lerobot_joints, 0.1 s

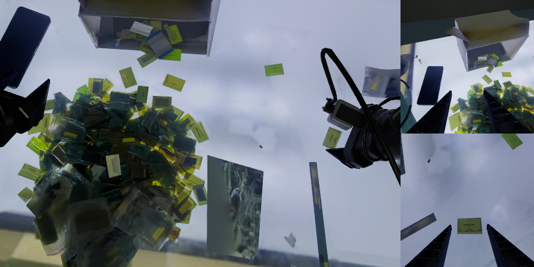R joints -38 -43 22 -67 -72 71 -154, 443 -245 23, 16 46 -88, 94 -34 0, 60. L joints 4 56 9 -126 50 49 77, 448 312 223, 80 -23 -55, -26 -96 2, 54. Camera 186 7 1004, 24 2 -97, 9 -100 0
{"right_j1.pos": -37.8, "right_j2.pos": -43.5, "right_j3.pos": 22.3, "right_j4.pos": -67.5, "right_j5.pos": -72.4, "right_j6.pos": 71.4, "right_j7.pos": -154.1, "right_grip.pos": 58, "left_j1.pos": 4.4, "left_j2.pos": 56.4, "left_j3.pos": 9.0, "left_j4.pos": -125.7, "left_j5.pos": 49.6, "left_j6.pos": 49.3, "left_j7.pos": 77.3, "left_grip.pos": 52}

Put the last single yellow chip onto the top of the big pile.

{"right_j1.pos": -39.2, "right_j2.pos": -45.1, "right_j3.pos": 27.3, "right_j4.pos": -65.6, "right_j5.pos": -75.8, "right_j6.pos": 67.9, "right_j7.pos": -154.4, "right_grip.pos": 56, "left_j1.pos": 4.4, "left_j2.pos": 56.4, "left_j3.pos": 9.0, "left_j4.pos": -125.7, "left_j5.pos": 49.6, "left_j6.pos": 49.3, "left_j7.pos": 77.3, "left_grip.pos": 53}
